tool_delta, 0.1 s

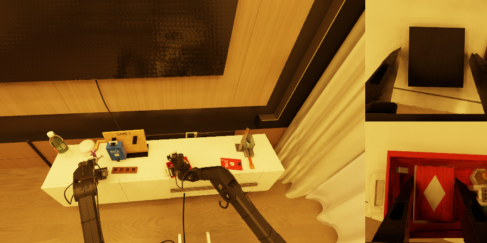R -29 925 546, -23 69 69, 92 -7 38, 42. L -470 948 506, -14 76 63, 98 0 22, 75. Camera 965, 1 71 71, 100 -1 0

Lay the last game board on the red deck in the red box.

R496500502499499500485 L499500502501499499471
